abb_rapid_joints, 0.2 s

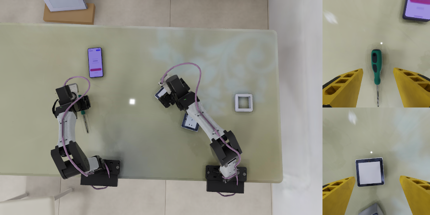R joints 37 115 87 -36 -3 -9, 380 -16 92, 32 30 -90, 72 -69 3, 93. L joints 22 93 53 -33 2 5, 307 431 57, 29 9 -95, 29 -96 0, 63. Camera 133 14 1422, 12 1 -99, 5 -100 0
T_ROB_R: MoveAbsJ [36.5,115.0,87.1,-36.1,-2.7,-9.3], vmax, fine, tool0;
T_ROB_R: g_MoveTo 93.1;
T_ROB_L: MoveAbsJ [22.1,92.5,53.2,-33.3,1.6,5.1], vmax, fine, tool0;
T_ROB_L: g_MoveTo 63.0;

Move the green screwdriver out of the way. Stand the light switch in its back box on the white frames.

T_ROB_R: MoveAbsJ [38.3,118.0,90.2,-38.0,-2.9,-9.7], vmax, fine, tool0;
T_ROB_R: g_MoveTo 94.2;
T_ROB_L: g_MoveTo 62.5;
